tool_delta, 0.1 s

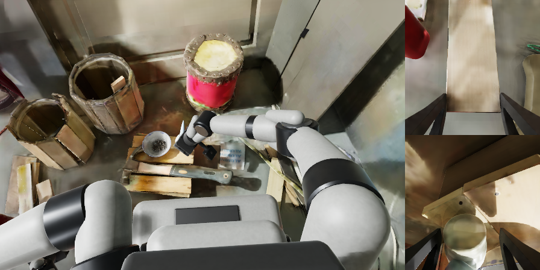R -70 869 405, -31 93 20, -53 1 -85, 60. L -520 929 53, -27 79 55, 90 0 44, 56. Camera 990, 0 89 45, 100 0 0

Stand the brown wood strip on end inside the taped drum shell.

R500499496500501500501 L506500489497499507460
